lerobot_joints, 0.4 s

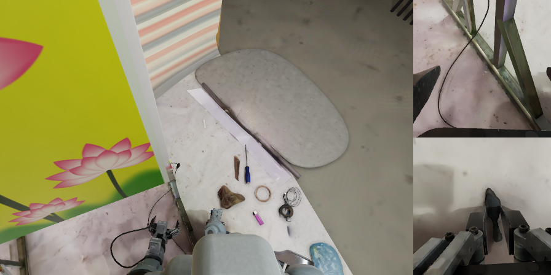R joints -52 75 -38 81 82 -11 66, 310 -14 13, 31 -5 -95, -17 -99 0, 16. L joints 116 -74 -30 -122 -10 14 -3, 290 219 224, 80 -10 -60, -14 -99 -2, 101. Camera 27 60 1549, 46 -1 -89, 1 -100 2
{"right_j1.pos": -51.6, "right_j2.pos": 75.1, "right_j3.pos": -37.5, "right_j4.pos": 81.3, "right_j5.pos": 81.6, "right_j6.pos": -10.8, "right_j7.pos": 66.4, "right_grip.pos": 15, "left_j1.pos": 116.0, "left_j2.pos": -73.6, "left_j3.pos": -29.6, "left_j4.pos": -122.2, "left_j5.pos": -9.9, "left_j6.pos": 13.9, "left_j7.pos": -3.0, "left_grip.pos": 100}

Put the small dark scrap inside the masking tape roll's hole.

{"right_j1.pos": -51.6, "right_j2.pos": 75.0, "right_j3.pos": -37.5, "right_j4.pos": 81.3, "right_j5.pos": 81.6, "right_j6.pos": -10.7, "right_j7.pos": 66.7, "right_grip.pos": 0, "left_j1.pos": 116.0, "left_j2.pos": -73.6, "left_j3.pos": -29.6, "left_j4.pos": -122.2, "left_j5.pos": -9.9, "left_j6.pos": 13.9, "left_j7.pos": -3.0, "left_grip.pos": 100}
